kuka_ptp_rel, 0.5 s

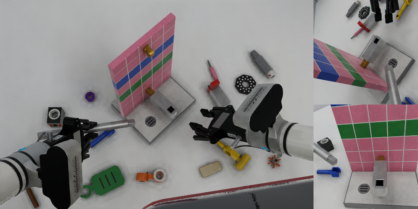R joints 18 92 -153 -77 1 3 50, 338 -81 65, 48 57 -67, 68 -72 -13, 35. L joints -7 -86 129 97 -55 -26 82, 332 149 125, 49 -50 -72, -79 10 -60, 16. Camera 100 55 831, 35 -6 -93, -16 -99 0

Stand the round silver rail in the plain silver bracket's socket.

R: GRIP(35.5)
L: PTP_REL {A1 1.05, A2 -3.30, A3 -1.51, A4 6.66, A5 13.64, A6 -6.77, A7 -1.48}
L: GRIP(0.0)
